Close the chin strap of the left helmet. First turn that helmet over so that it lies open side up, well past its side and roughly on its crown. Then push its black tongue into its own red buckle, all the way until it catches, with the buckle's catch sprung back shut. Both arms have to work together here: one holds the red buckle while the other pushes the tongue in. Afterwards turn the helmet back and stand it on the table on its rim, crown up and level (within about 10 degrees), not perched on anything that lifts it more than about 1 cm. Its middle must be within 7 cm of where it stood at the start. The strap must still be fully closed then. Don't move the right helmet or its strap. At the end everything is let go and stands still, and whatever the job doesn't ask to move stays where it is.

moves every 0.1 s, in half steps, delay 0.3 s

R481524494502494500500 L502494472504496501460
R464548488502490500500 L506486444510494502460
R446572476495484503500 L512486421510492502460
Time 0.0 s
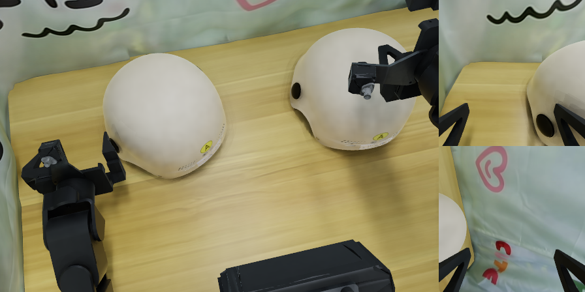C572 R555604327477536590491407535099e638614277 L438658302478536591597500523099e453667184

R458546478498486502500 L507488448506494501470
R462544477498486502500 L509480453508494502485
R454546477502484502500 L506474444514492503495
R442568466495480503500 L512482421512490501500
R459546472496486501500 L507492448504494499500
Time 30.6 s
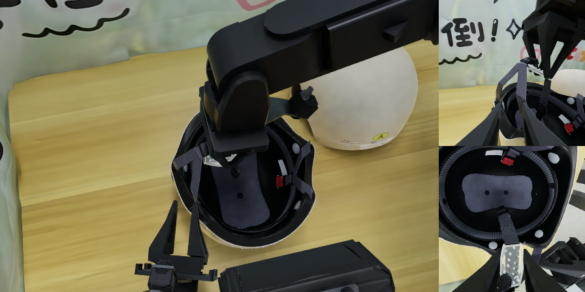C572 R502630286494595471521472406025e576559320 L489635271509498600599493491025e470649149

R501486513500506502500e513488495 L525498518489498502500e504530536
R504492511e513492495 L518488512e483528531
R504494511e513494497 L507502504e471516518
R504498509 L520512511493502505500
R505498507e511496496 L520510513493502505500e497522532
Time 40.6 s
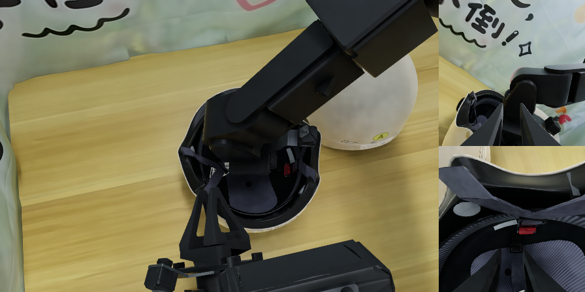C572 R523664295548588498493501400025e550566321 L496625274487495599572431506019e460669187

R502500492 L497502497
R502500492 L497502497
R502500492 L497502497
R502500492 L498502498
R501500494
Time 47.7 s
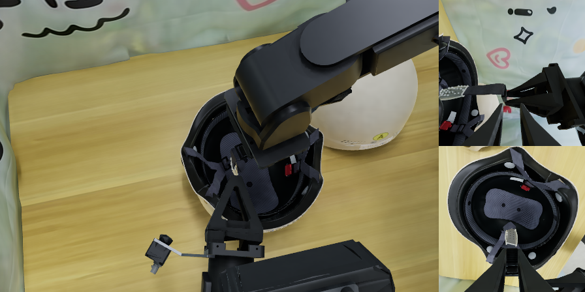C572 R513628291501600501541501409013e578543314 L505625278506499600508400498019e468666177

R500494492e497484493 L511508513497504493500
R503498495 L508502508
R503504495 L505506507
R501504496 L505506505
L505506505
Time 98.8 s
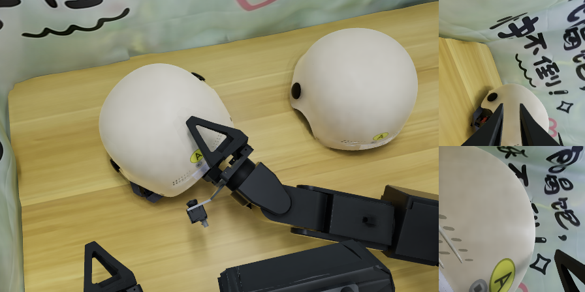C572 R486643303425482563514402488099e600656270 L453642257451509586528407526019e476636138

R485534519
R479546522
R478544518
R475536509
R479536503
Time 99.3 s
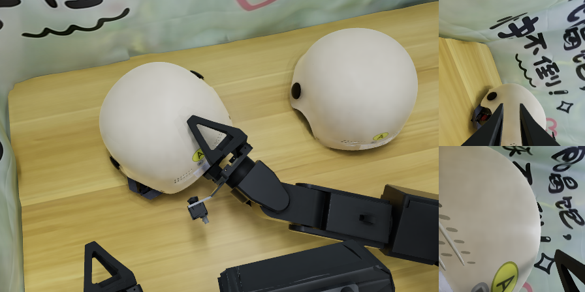C572 R486648305425483564513402488099e600657270 L453642257451509586528407526019e476636138

R482534498498498498500
R485532493495498495500
R489520483491498494500
R493520478488498491500
R497518469488498491500
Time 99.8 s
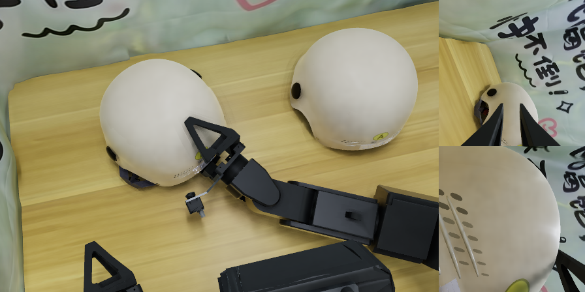C572 R485658308425485564511401489100e598658270 L453642257451509586528407526019e476636138

R502520466488498491500
R504520466490498492500
R507520471492498492500
R510522474492496490500
R514522476492498490500
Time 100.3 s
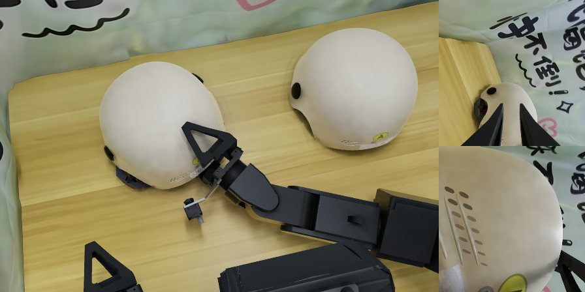C572 R484659305425492565506400494103e598658269 L453642257451509586528407526019e476636138

R515524477492498490500
R513526478492498490500
R510526484494498490500
R507528485495498493507
R505528487495500493500
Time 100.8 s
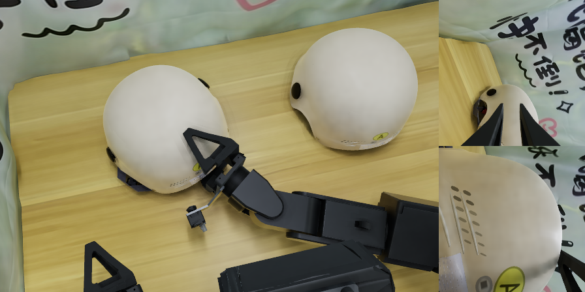C572 R485658302424496565503400498103e600658268 L453642257451509586528407526019e476636138

R505528487495500493500
R505528487495498493500
R505528489495498493500
R507526489495500493500
R506528491495500493500
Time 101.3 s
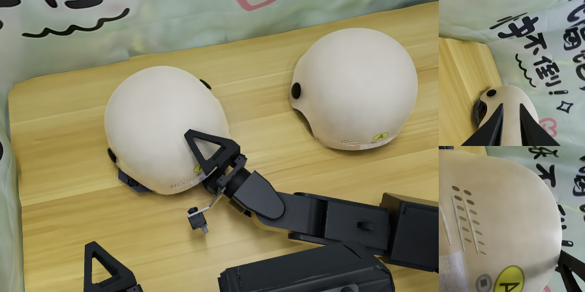C572 R486658302424497565503400498104e600658268 L453642257451509586528407526019e476636138

R505526489495498493500
R504528491495498493500
R504528491495500493500
R506522491498500498500 L515512516500510490500
R504518491502498500500 L528526529499520479500
R506516493503498503500 L532530538499524477500
R502510498507500504500 L534528540499526479500
R502504500507500504500 L536534539499526479500
R500498500506500508500 L536536539499524477500
R498496502505500505500 L536542541495526478500
R496498501 L535542543496526481500
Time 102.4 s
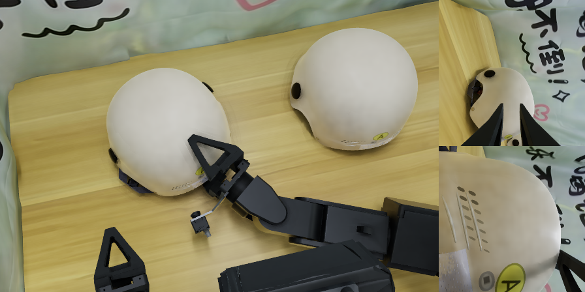C572 R487660300424493564506400496103e601658266 L459646262466517592515404523019e473640141

R496492501 L531536544497524485500
R496492501 L526538541494520490500
R496492501 L514524530497512495500
R496492501 L511520525498510500500
R496492501 L513522523496510501500
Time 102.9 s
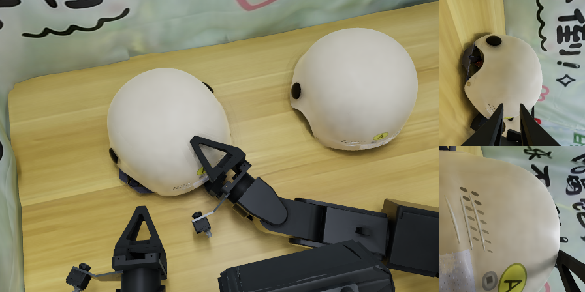C572 R487660300424490564508401494102e601658265 L469655273493524597499403524019e467649150

R496494501 L510520527498510502500
R498496500 L509512516500506500500
L508514512498506500500
L510516512496506499500
L510514519498506502500
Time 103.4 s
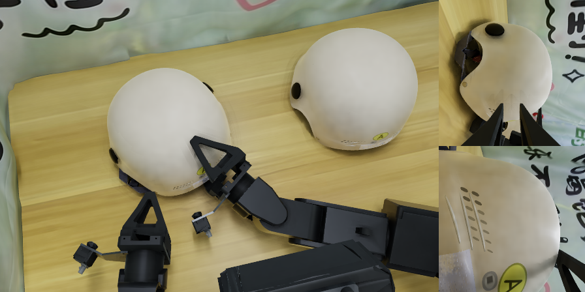C572 R487660300424490564508401494102e601658265 L472658278499525597500403525019e464655156

L510512519498508502500
L511514517498508502500
L505512513
L506512508
L505510505
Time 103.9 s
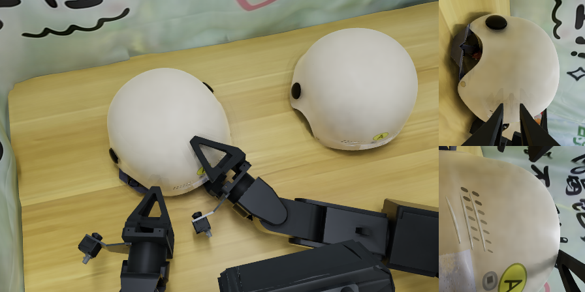C572 R487660300424490564508401493102e601658265 L473659281503527596500404527019e463657159

L503508505
L501506504
L501506504
L502506502
L502506502
L502504500
hold
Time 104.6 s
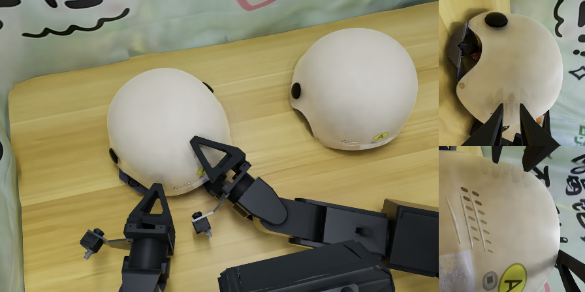C572 R487660300424490564508401493102e601658265 L474660282504527596501404527019e462658161

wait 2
R505502495 L499500504
R510504490498500498500 L498500508
R518508486495500495500 L497500512
R523508481492500492500 L497502512
R532512474490500490500 L497502512
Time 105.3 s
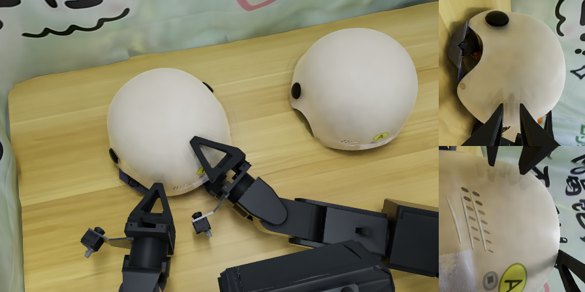C572 R487660300424490564508401493101e601658265 L474661283505527596501404527019e461658162

R535516471489500487500 L495502511
R541516464488498489500 L496502507
R539514462490498492500 L497504505
R536510469493500494500 L498504502
R524496477
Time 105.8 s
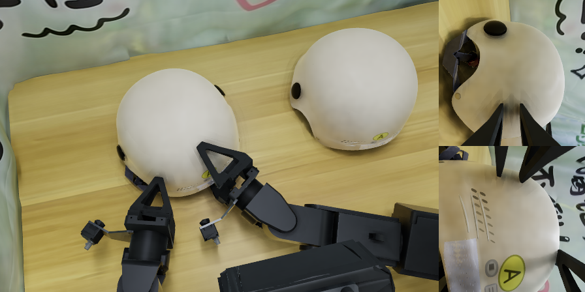C572 R492661297424497565502400497102e606657264 L474661285506527596502404527019e461660164

R521498480
R521504480
R518502482
R518500484
R518500484
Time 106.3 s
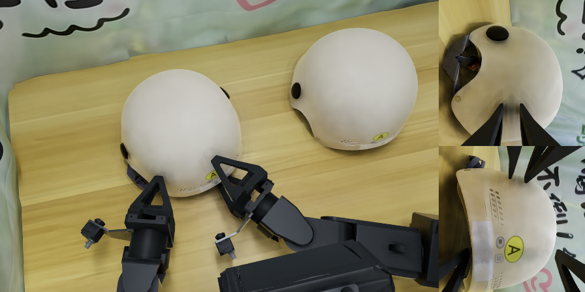C572 R498663291424502565498400502101e612654261 L474661286506527596502404527019e461660165

R518502484
R513500487
R510502490
R508500494
R508502494
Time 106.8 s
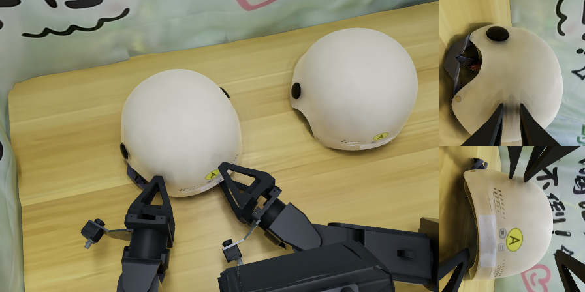C572 R500663289424503565498400502101e614653259 L474661286505527596502404527019e461660165

R508502494
R508502494
R505500497
hold
hold
hold
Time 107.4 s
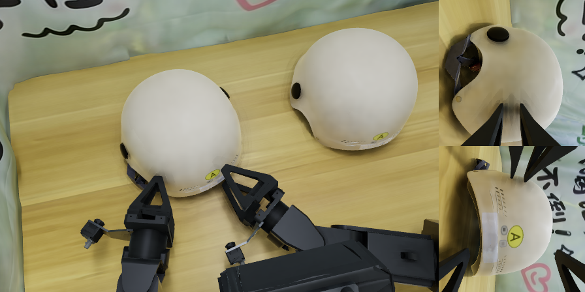C572 R501663288424503565498400502101e616653258 L474661286505527596502404527019e461660164

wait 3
R508492492 L487498483502496498500
R518484486 L475496464506492499500
R514488485 L479506465
R511488486 L485510466498496502500
R511486488 L481496473504496501500
R513486487 L479502465
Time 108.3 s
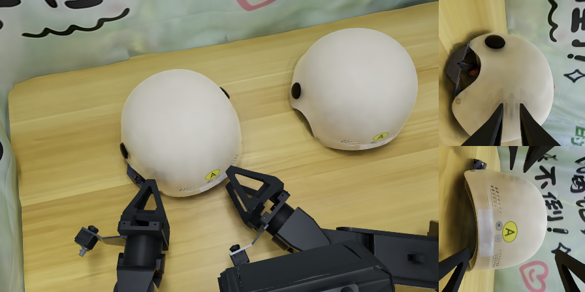C572 R503661287424503565498400502101e617651258 L471660283502524597500403524019e462658161

R508492492 L487506475497498503500
R506494493 L490500481501498504500
R506494493 L490496481
R508494492 L489506477
R506494491 L490504479499500504500
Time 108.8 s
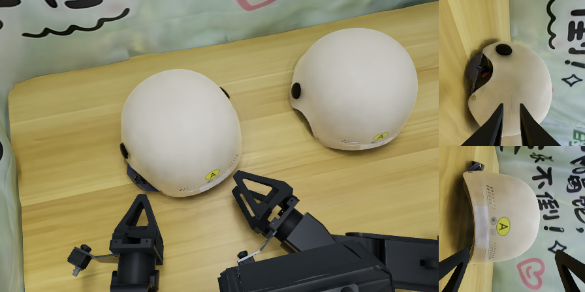C572 R506658284424503565499400502101e620650257 L467660278498522598498402522019e463653154

R506494493 L490500481
R506494493 L490506479498500502500
R506496493 L492504482
R503498495 L495504487
L498502491
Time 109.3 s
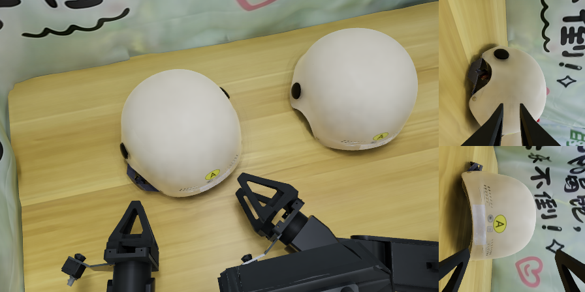C572 R508657283424502565499400502101e622649256 L465659275495520598498402520019e463650151

L499502494
L499502494
L499502494
L499502494
L501500496
L500500498
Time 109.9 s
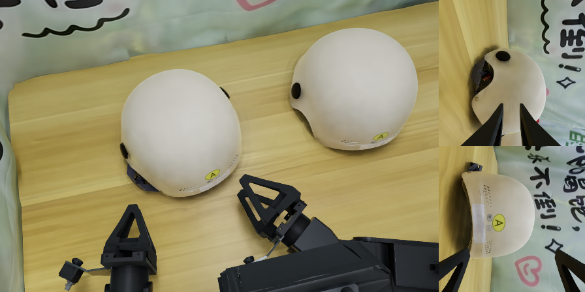C572 R508656282424503565498400502101e622648256 L464660273495520598497402520019e463649149

hold
hold
hold
hold
hold
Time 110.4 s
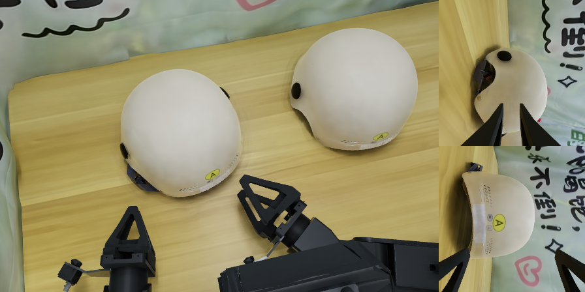C572 R508656282424503565498400502101e622648256 L464660273496521598498402521019e462648149

hold
hold
hold
hold
hold
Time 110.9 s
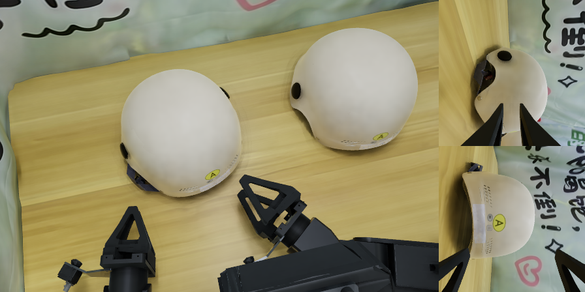C572 R508656282424503565498400502101e622648256 L464660273496521598498402521019e462648149

hold
hold
hold
hold
hold
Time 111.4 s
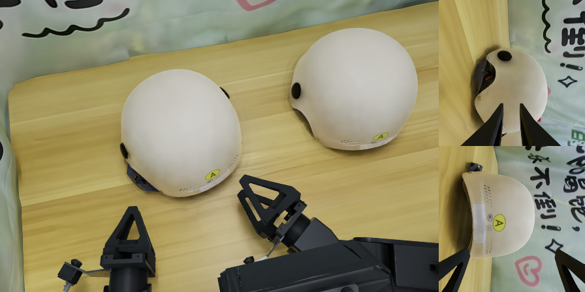C572 R508656282424503565498400502101e622648256 L464660273496521598498402521019e462648149

done
